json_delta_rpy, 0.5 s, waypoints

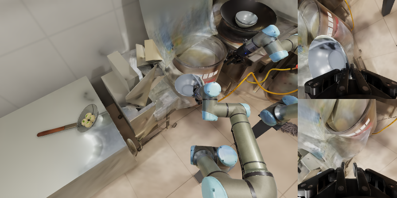R 443 -120 274, 39 32 -86, -70 -50 -51, 27. L 397 207 192, 45 -19 -88, -81 33 -48, 8. Camera 1 745 1122, 50 -24 -83, -55 -83 -9

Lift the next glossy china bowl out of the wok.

{"right": {"position": {"x": 53.5, "y": -205.0, "z": 17.8}, "rotation": {"roll": 1.4, "pitch": -0.6, "yaw": -19.7}}, "left": {"position": {"x": -20.6, "y": 210.1, "z": -16.6}, "rotation": {"roll": 0.3, "pitch": 0.4, "yaw": 30.2}, "grip": 0.00}}
